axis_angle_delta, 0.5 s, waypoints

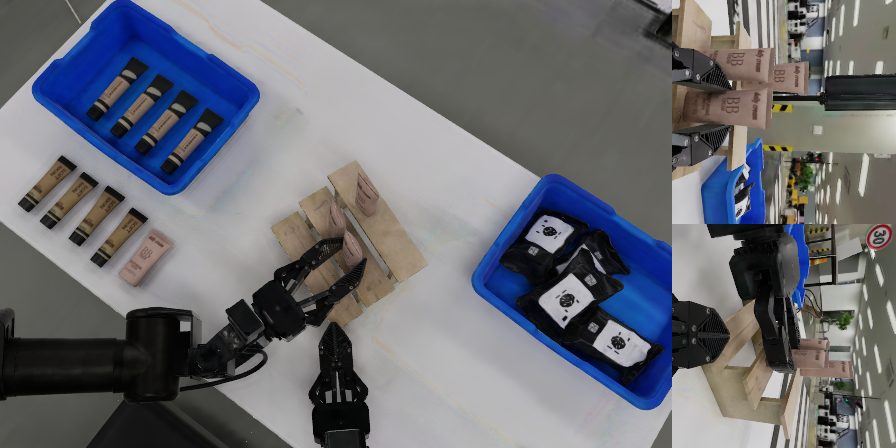R 416 -75 57, 76 63 -19, 64 -77 0, 0. L 519 -34 111, 96 -27 0, -27 -96 -1, 35. Camera 309 -149 1027, 24 17 -96, 58 -81 0

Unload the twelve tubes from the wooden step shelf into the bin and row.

right position: -0.2 -0.2 -0.8; rotation: -0.48 0.88 -0.05 1.3
left position: 0.0 0.0 1.7; rotation: -0.34 0.93 -0.13 0.3; gripper: 2.9
